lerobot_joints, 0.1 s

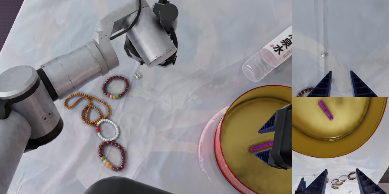R joints -52 -67 34 -106 -93 87 41, 354 -189 193, -2 26 -97, -100 -8 0, 48. L joints -68 23 -47 -54 47 77 49, 519 97 51, 26 0 -97, 1 -100 0, 32. Camera 104 -22 1092, 29 9 -95, 31 -95 0
{"right_j1.pos": -52.3, "right_j2.pos": -66.9, "right_j3.pos": 33.7, "right_j4.pos": -105.5, "right_j5.pos": -92.5, "right_j6.pos": 87.1, "right_j7.pos": 40.8, "right_grip.pos": 46, "left_j1.pos": -68.3, "left_j2.pos": 22.5, "left_j3.pos": -47.1, "left_j4.pos": -53.7, "left_j5.pos": 47.2, "left_j6.pos": 77.1, "left_j7.pos": 48.6, "left_grip.pos": 31}

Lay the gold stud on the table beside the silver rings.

{"right_j1.pos": -52.3, "right_j2.pos": -66.9, "right_j3.pos": 33.7, "right_j4.pos": -105.5, "right_j5.pos": -92.5, "right_j6.pos": 87.1, "right_j7.pos": 40.8, "right_grip.pos": 47, "left_j1.pos": -66.8, "left_j2.pos": 25.4, "left_j3.pos": -45.1, "left_j4.pos": -55.9, "left_j5.pos": 52.2, "left_j6.pos": 84.2, "left_j7.pos": 48.1, "left_grip.pos": 32}
